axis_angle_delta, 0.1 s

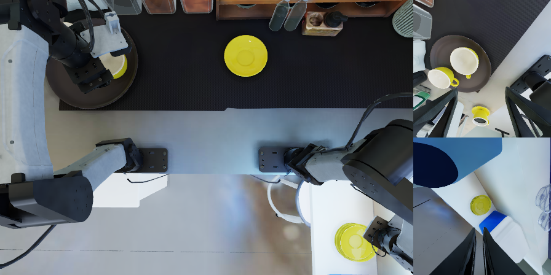R -201 -454 308, -13 -38 -92, -52 -76 39, 14. L 208 261 474, 10 6 -99, -87 -49 -12, 80. Camera -4 -5 997, 10 3 -99, 0 -100 -3

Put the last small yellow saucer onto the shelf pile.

right position: 4.9 0.5 3.3; rotation: -0.12 0.26 0.96 5.9; gripper: 1.5
left position: 0.0 0.0 0.0; rotation: -0.88 -0.17 -0.44 0.1; gripper: 8.0
